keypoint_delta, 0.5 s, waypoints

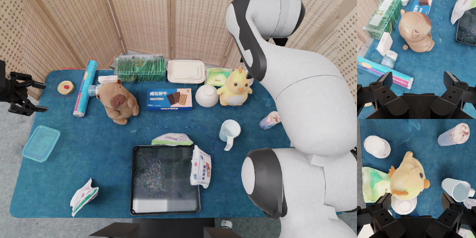R 270 636 447, 3 98 -21, 7 -21 -98, 85. L -465 618 307, 55 82 17, 30 0 -95, 85. Camera 873, 1 94 35, 100 -1 0

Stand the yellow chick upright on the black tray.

R500510512499499513496505503 L500500500
